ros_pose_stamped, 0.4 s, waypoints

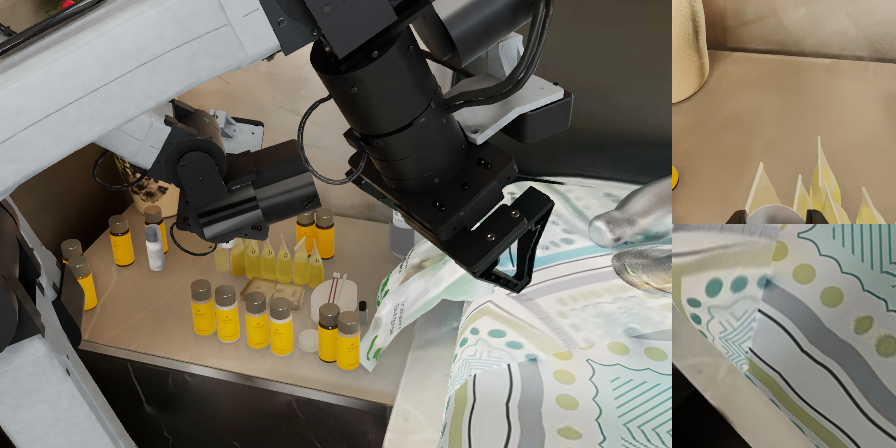R 276 -185 315, 51 2 -86, 3 -100 0, 98. L 253 227 143, 37 81 -44, 86 -48 -15, 19. Camera -34 -539 615, 42 74 -53, 87 -49 0
right_pose: {position: {x: 0.2757, y: -0.1854, z: 0.3150}, orientation: {x: -0.964, y: -0.014, z: -0.267, w: 0.006}}
right_gripper: {position: 0.0980}
left_pose: {position: {x: 0.2533, y: 0.2270, z: 0.1426}, orientation: {x: -0.753, y: -0.395, z: -0.417, w: 0.322}}
left_gripper: {position: 0.0188}

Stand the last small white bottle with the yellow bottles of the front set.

right_pose: {position: {x: 0.2757, y: -0.1853, z: 0.3150}, orientation: {x: -0.963, y: -0.015, z: -0.267, w: 0.006}}
right_gripper: {position: 0.0982}
left_pose: {position: {x: 0.1440, y: 0.2841, z: 0.1104}, orientation: {x: -0.620, y: -0.574, z: -0.364, w: 0.392}}
left_gripper: {position: 0.0068}
